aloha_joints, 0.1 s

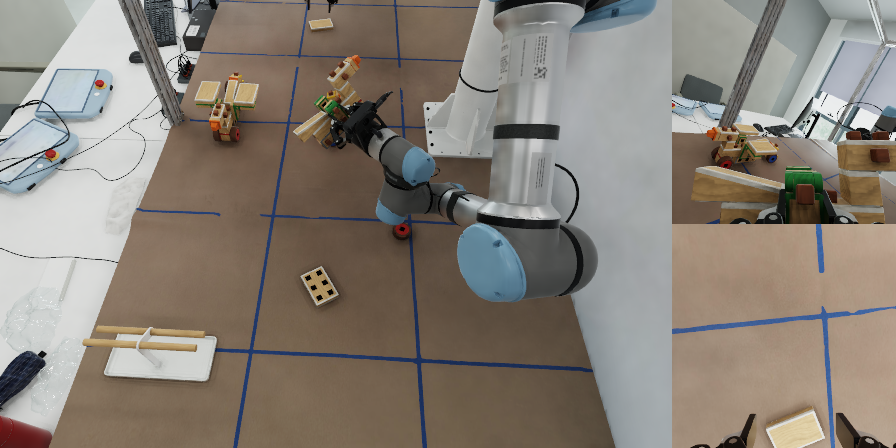R joints 56 -79 105 -90 116 -42, 517 -489 143, 4 -15 -99, 99 -11 6, 77. L joints -24 -91 -99 -199 -70 -46, 420 257 273, 61 -78 -15, -67 -61 42, 32. Camera 385 1124 1007, 2 -57 -82, -100 -4 0
[-0.419, -1.586, -1.721, -3.475, -1.230, -0.797, 0.36, 0.970, -1.384, 1.828, -1.579, 2.033, -0.730, 0.88]

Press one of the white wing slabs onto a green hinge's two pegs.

[-0.457, -1.810, -1.542, -3.734, -1.405, -0.619, 0.00, 1.083, -1.223, 1.555, -1.776, 2.162, -0.407, 0.89]
